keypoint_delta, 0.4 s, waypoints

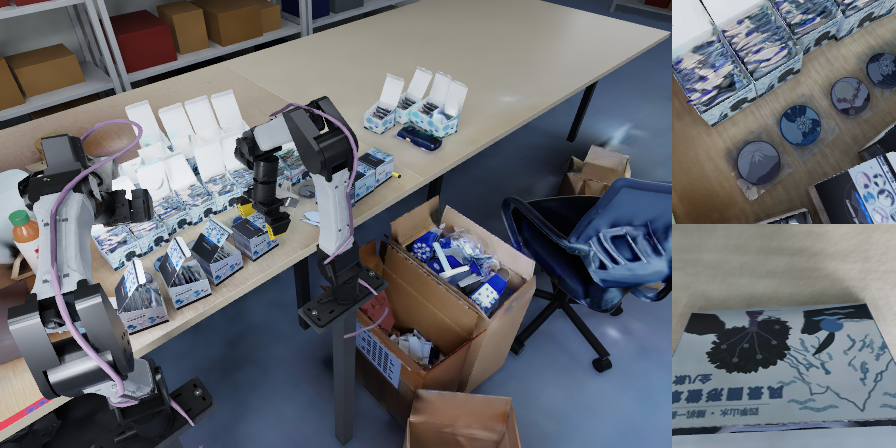R -194 777 866, -16 97 -19, 72 -2 -70, 91. L -428 575 682, -10 72 69, 98 -4 19, 93. Camera 836, 0 66 75, 100 1 0

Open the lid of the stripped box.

R519486523471488479480491475 L500500500505500501496500499
